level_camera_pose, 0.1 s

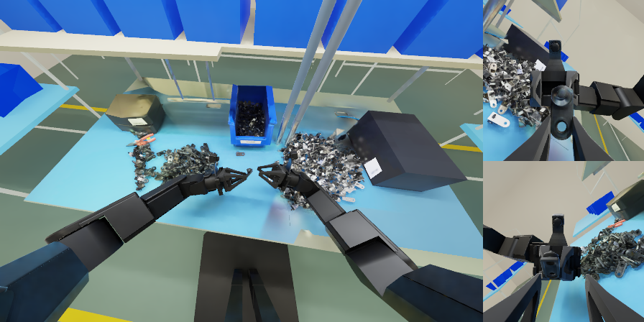R 73 454 214, -96 -21 16, -1 61 79, 42. L 7 454 194, 98 -14 11, 0 -62 -78, 20. Base. Camera 619, 0 87 50, 100 0 0
R518614304404479516499561579042 L502614299598486511500438422020 B500500500

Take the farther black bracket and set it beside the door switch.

R518614304403480516500562578042 L502613299598485512500437422000
